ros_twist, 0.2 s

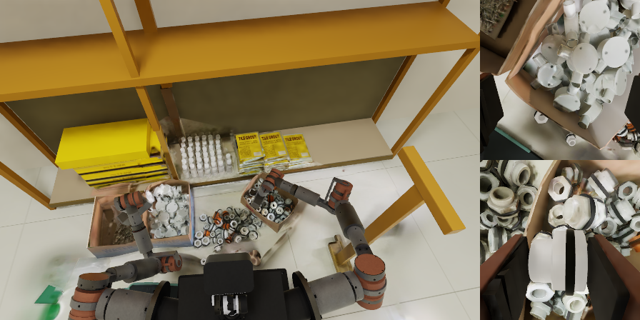R 559 -157 234, 26 11 -96, 84 -52 17, 31. L 457 442 346, 25 -1 -97, 64 -75 17, 72. Camera -124 -23 1629, 56 -3 -83, -7 -100 -1

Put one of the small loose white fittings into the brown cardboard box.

right_twist: {linear: {x: 0.009, y: 0.006, z: -0.024}, angular: {x: 0.03, y: 0.01, z: -0.04}}
right_gripper: {position: 0.019}
left_twist: {linear: {x: 0.000, y: 0.000, z: 0.000}, angular: {x: 0.00, y: 0.00, z: 0.00}}
left_gripper: {position: 0.072}
